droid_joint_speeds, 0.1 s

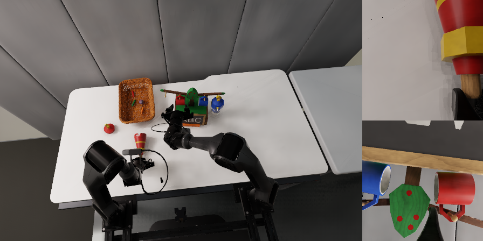R joints 56 125 -80 -87 58 -61, 424 -2 164, 89 -17 -42, 14 98 -10, 57. L joints -42 105 -11 -46 -42 2, 227 207 18, 60 1 -80, 2 -100 0, 13. Camera -80 21 982, 47 -3 -88, -9 -100 -1

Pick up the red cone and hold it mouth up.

[-0.09, -0.19, 0.14, 0.02, -0.33, 0.54, 0.31, 0.01, -0.50, -0.01, -0.38, 0.32, 0.51, 1.00]
